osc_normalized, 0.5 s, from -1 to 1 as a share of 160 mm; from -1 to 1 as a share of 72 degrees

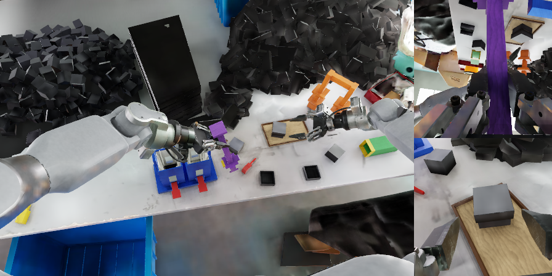R 542 -391 57, 40 74 -55, 88 -48 0, 68. L 478 -103 217, -7 -80 -59, 99 0 -13, 18. Camera 119 69 941, 47 -15 -87, -30 -95 0

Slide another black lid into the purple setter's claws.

[-0.430, 0.214, 0.005, 0.073, -0.030, 0.072, -0.54, 0.000, 0.000, 0.000, 0.000, 0.000, 0.000, 0.93]
